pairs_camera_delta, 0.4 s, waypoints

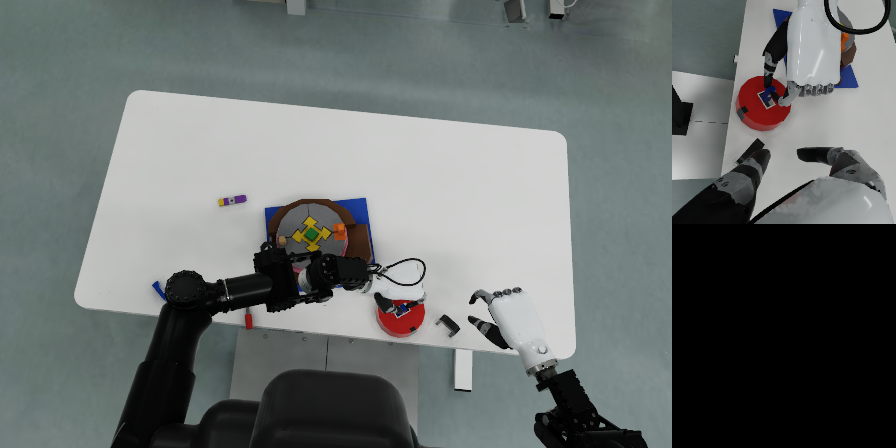R 260 166 1059, -63 -6 78, 9 -100 0, 21, tips 12 128 187, 15 171 205, -4 127 155, -24 136 149, -45 144 144. L 146 181 1161, 28 75 59, 86 -47 19, 8, tips 17 114 198, 13 158 212, 23 124 157, 41 135 149, 59 146 140. Camera 1223, 2 -34 -94

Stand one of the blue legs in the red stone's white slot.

R: position x=+0 y=+0 z=+0 rotation rx=+0.0 ry=+0.0 rz=+0.1 grip=+4 thumb thumb_x=+0 thumb_y=+0 thumb_z=+0 index index_x=+0 index_y=+0 index_z=+0 little little_x=+0 little_y=+0 little_z=+0 | L: position x=-1 y=+3 z=+7 rotation rx=+0.0 ry=+0.2 rz=+0.4 grip=-8 thumb thumb_x=+0 thumb_y=-1 thumb_z=+0 index index_x=+0 index_y=+0 index_z=+0 little little_x=+0 little_y=+0 little_z=+0
